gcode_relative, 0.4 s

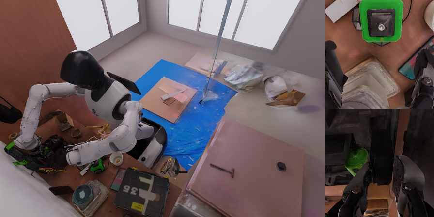R 520 -282 136, 7 -14 -99, 100 7 7, 28. L 364 110 182, -16 -21 -96, -80 60 0, 91. Camera 473 769 1278, -55 -34 -76, -53 85 0

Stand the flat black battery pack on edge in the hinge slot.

T1 G91 G1 X-2.5 Y4.3 Z-11.5 A-9.3 B-1.1 C-1.6 S0.0
T2 G91 G1 X-0.5 Y-0.6 Z0.0 A0.0 B0.0 C0.0 S91.9
